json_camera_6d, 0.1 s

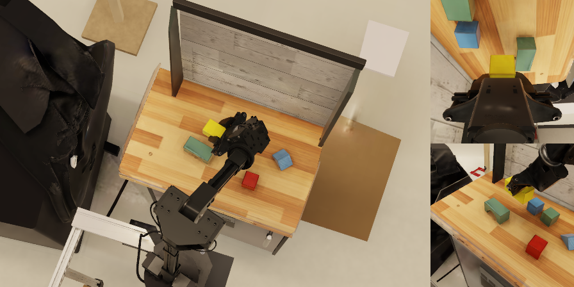R 9 -22 1406, -42 -5 91, -54 82 -21, 28. Camera 1442, 0 -26 -97
{"arm": {"position": [0.009, -0.022, 1.406], "rotation": [0.731, 0.573, 0.372, -0.537, 0.818, -0.206], "gripper": 0.028}}

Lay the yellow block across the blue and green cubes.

{"arm": {"position": [0.061, -0.038, 1.413], "rotation": [0.732, 0.575, 0.364, -0.541, 0.816, -0.201], "gripper": 0.000}}
